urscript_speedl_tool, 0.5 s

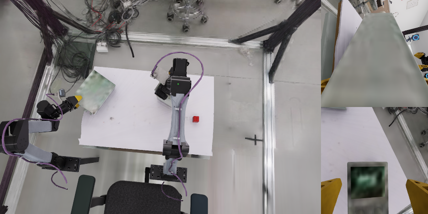R 19 820 325, -32 87 37, 55 -15 82, 93. L -469 997 299, 76 19 61, 34 -93 -13, 83. Camera 1075, 0 97 24, 100 0 0

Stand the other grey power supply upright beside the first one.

speedl(in_tool([0.000, 0.000, 0.000, 0.00, 0.00, 0.00]), a=5) # right
rq_move(0) # right
speedl(in_tool([-0.111, 0.034, 0.024, 0.45, -0.05, 1.06]), a=5) # left
rq_move(134) # left
